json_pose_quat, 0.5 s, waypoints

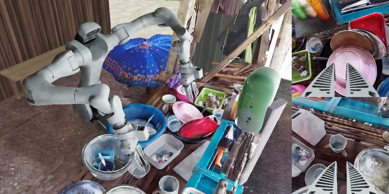R 413 -348 203, 41 8 -91, 31 -95 6, 27. L 415 227 234, 32 0 -95, -15 -99 -5, 34. Base. Camera 803 -963 1080, -43 70 -56, 85 52 0
{"right": {"position": [0.413, -0.348, 0.203], "rotation": [0.003, -0.963, -0.162, -0.214], "gripper": 0.027}, "left": {"position": [0.415, 0.227, 0.234], "rotation": [0.013, -0.984, 0.080, -0.160], "gripper": 0.034}, "base": [0.000, 0.000, 0.000]}

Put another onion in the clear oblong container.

{"right": {"rotation": [0.003, -0.964, -0.161, -0.213], "gripper": 0.028}, "left": {"position": [0.416, 0.413, 0.209], "rotation": [0.061, -0.986, 0.002, -0.155], "gripper": 0.033}}
